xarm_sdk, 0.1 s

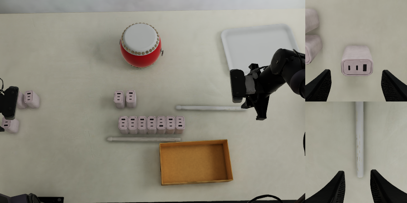R 347 -267 92, 0 17 -99, 100 4 0, 29. L 257 456 83, 0 0 -100, -100 -9 0, 60. Camera 17 -13 858, 38 3 -93, 5 -100 -1
right.set_servo_cartesian([347.5, -266.6, 92.2, 179.8, -9.5, 92.5])
right.set_gripper_position(245)
left.set_servo_cartesian([256.8, 456.2, 83.5, -180.0, 0.2, -84.7])
left.set_gripper_position(514)

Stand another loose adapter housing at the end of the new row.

right.set_servo_cartesian([347.6, -266.6, 92.2, 179.7, -9.5, 92.5])
right.set_gripper_position(254)
left.set_servo_cartesian([256.2, 456.5, 72.2, -179.9, 0.3, -84.2])
left.set_gripper_position(528)
